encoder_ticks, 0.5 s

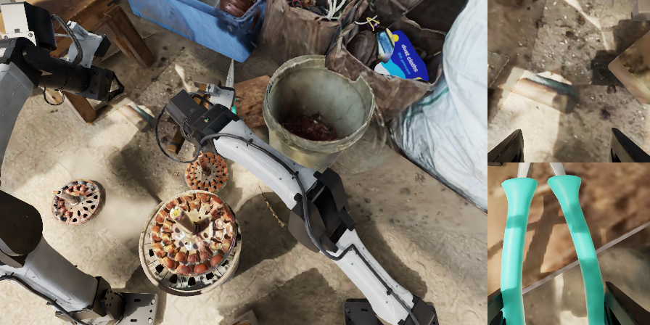R joints 49 153 147 -60 35 50, 456 78 91, 66 -12 -75, -15 -99 2, 64. L joints 9 109 105 -55 15 22, 476 345 218, 53 -17 -83, -30 -95 0, 59. Camera 52 0 723, 42 3 -91, 4 -100 -2
2611,3786,3722,1365,2447,2617,64,2153,3287,3239,1423,2214,2304,59

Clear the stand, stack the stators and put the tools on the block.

2611,3795,3702,1394,2457,2611,24,2153,3288,3239,1423,2214,2304,60
